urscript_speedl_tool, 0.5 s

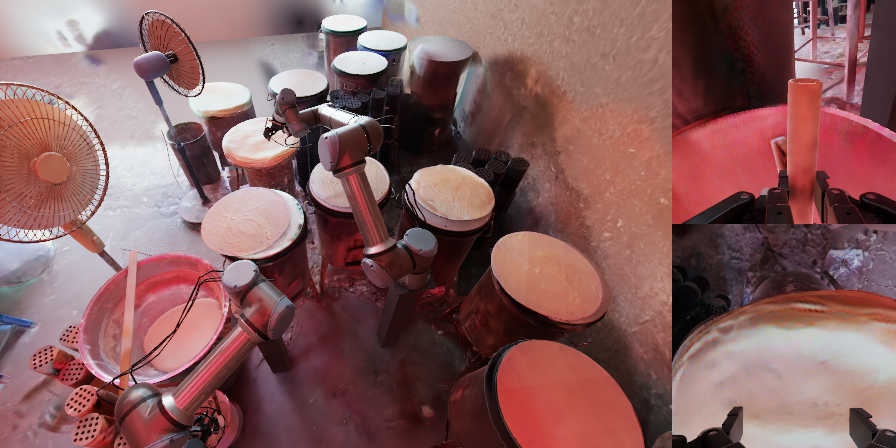R -300 906 1315, -33 87 37, -74 0 -67, 87. L -559 1598 227, 2 56 83, 98 13 -11, 23. Camera 1823, 0 77 64, 100 0 0

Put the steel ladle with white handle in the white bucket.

speedl(in_tool([0.000, 0.000, 0.000, 0.00, 0.00, 0.00]), a=5) # right
rq_move(1) # right
speedl(in_tool([0.002, 0.000, -0.001, 0.00, 0.00, 0.00]), a=5) # left
rq_move(128) # left
